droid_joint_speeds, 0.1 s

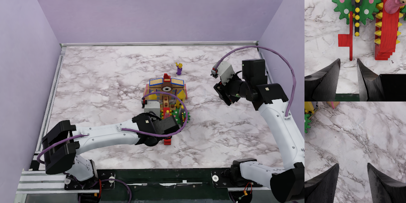R joints 8 66 66 -48 -14 -37, 295 -244 211, 60 32 -73, 68 -69 26, 46. L joints -71 86 62 -51 -36 -65, 172 53 102, 62 1 -79, 1 -100 -1, 26. Camera -166 52 944, 50 -1 -87, -1 -100 0

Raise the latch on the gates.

[0.00, 0.00, 0.00, 0.00, 0.00, 0.00, 0.47, 0.05, 0.03, -0.06, 0.14, 0.02, 0.07, 0.70]
